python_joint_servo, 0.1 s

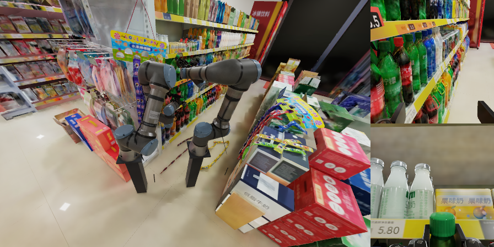R joints -76 -86 -112 -129 242 -163, 579 -116 1114, 61 63 48, 72 -70 0, 33. L joints -121 -124 -135 67 97 -2, 456 -147 773, 89 -41 -21, -42 -91 0, 88. Camera -576 3 1346, 75 -17 -63, -14 -99 9
right.servo_j([-1.328, -1.496, -1.958, -2.254, 4.228, -2.851])
right.gripper.move(0.033)
left.servo_j([-2.118, -2.167, -2.353, 1.165, 1.689, -0.028])
left.gripper.move(0.088)

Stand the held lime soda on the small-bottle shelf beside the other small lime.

right.servo_j([-1.302, -1.532, -1.989, -2.122, 4.273, -2.829])
right.gripper.move(0.000)
